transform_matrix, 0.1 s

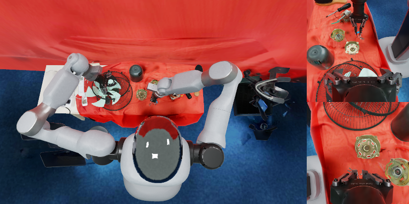R 378 45 43, 5 29 -96, 98 -20 -1, 14. L 389 271 208, -4 -47 -88, -100 9 0, 100. Camera -33 10 1287, 30 1 -95, 5 -100 0
right matrix: 0.192 0.980 0.052 0.378 0.936 -0.199 0.289 0.045 0.294 -0.006 -0.956 0.043; gripper: 0.014
left matrix: -0.081 -0.996 -0.041 0.389 -0.876 0.091 -0.474 0.271 0.476 -0.003 -0.879 0.208; gripper: 0.100

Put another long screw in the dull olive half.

right matrix: 0.159 0.986 0.044 0.377 0.942 -0.165 0.291 0.035 0.294 -0.005 -0.956 0.039
left matrix: -0.080 -0.996 -0.038 0.389 -0.876 0.088 -0.475 0.271 0.476 -0.004 -0.879 0.208; gripper: 0.099
